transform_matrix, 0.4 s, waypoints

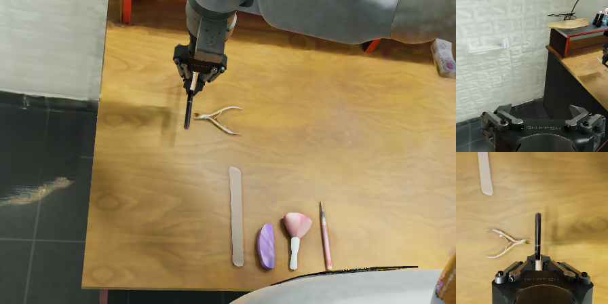R 533 28 57, 0 -1 -100, 19 98 -1, 10. L 298 588 283, 72 -39 -57, -47 -88 1, 102. Camera 5 197 849, 44 -25 -86, -11 -97 22
right matrix: -0.982 0.187 -0.004 0.533 0.187 0.982 -0.005 0.028 0.003 -0.006 -1.000 0.057; gripper: 0.010
left matrix: 0.509 -0.469 0.722 0.298 -0.256 -0.883 -0.393 0.588 0.822 0.015 -0.570 0.283; gripper: 0.102

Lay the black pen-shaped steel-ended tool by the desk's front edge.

right matrix: -0.992 0.126 -0.002 0.388 0.126 0.992 0.002 0.063 0.002 0.002 -1.000 0.057; gripper: 0.000
